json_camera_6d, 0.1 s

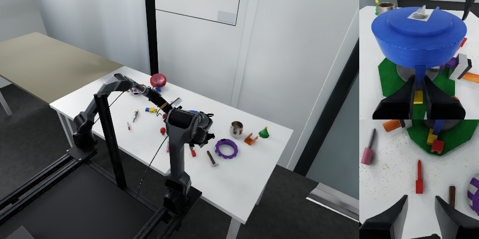R 82 133 1208, -9 58 81, 96 -15 21, 41. L 15 15 1401, 72 69 -6, -54 52 -66, 12. Camera 948, 1 -77 -63
{"right": {"position": [0.082, 0.133, 1.208], "rotation": [-0.248, -0.800, 0.546, 0.965, -0.154, 0.212], "gripper": 0.041}, "left": {"position": [0.015, 0.015, 1.401], "rotation": [0.424, -0.513, -0.746, -0.543, 0.516, -0.663], "gripper": 0.012}}

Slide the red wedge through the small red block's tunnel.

{"right": {"position": [0.080, 0.144, 1.217], "rotation": [-0.264, -0.793, 0.549, 0.960, -0.163, 0.227], "gripper": 0.040}, "left": {"position": [0.015, 0.015, 1.401], "rotation": [0.425, -0.512, -0.746, -0.542, 0.516, -0.663], "gripper": 0.000}}
